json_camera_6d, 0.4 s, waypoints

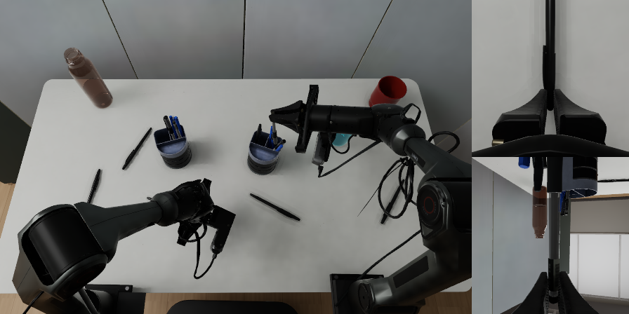R 91 -91 724, -91 -11 40, -27 88 -38, 7. L -105 151 829, -13 30 94, 36 -88 33, 7. Camera 863, 0 -40 -92
{"right": {"position": [0.091, -0.091, 0.724], "rotation": [0.315, 0.456, 0.832, -0.272, 0.883, -0.381], "gripper": 0.007}, "left": {"position": [-0.105, 0.151, 0.829], "rotation": [-0.926, -0.378, -0.005, 0.355, -0.875, 0.328], "gripper": 0.007}}

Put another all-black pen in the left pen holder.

{"right": {"position": [0.093, -0.066, 0.771], "rotation": [0.320, 0.456, 0.831, -0.273, 0.884, -0.380], "gripper": 0.000}, "left": {"position": [-0.114, 0.124, 0.815], "rotation": [-0.977, -0.210, 0.026, 0.211, -0.956, 0.202], "gripper": 0.000}}
